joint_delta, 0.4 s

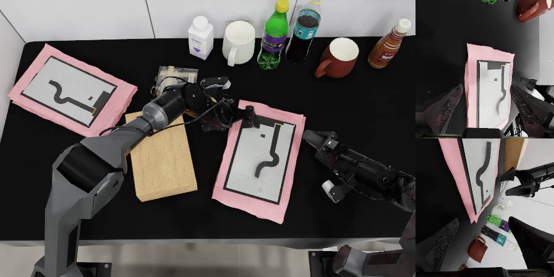R joints -33 89 -21 -88 -59 -77, 285 -266 77, 65 59 -47, 17 49 85, 100. L joints -38 124 -96 -37 44 -1, 362 -88 58, 7 -61 -79, -24 -78 58, 98. Camera -11 -3 857, 39 0 -92, -4 -100 -1

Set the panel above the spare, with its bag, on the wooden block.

R521528510542506456499 L492510494500506497501
